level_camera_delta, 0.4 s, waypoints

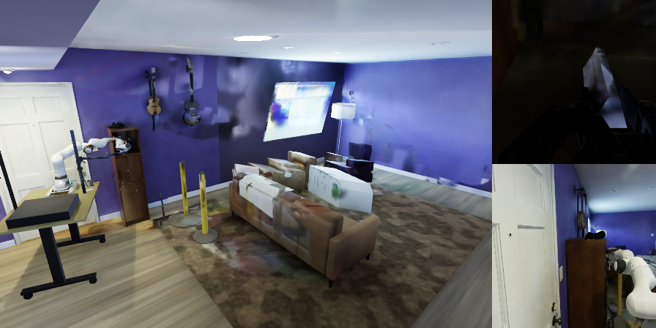R -1787 982 3624, -58 38 73, 78 -2 63, 36. Camera 1035, 0 31 95, 100 0 0

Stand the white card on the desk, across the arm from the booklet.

R562485366499497501499
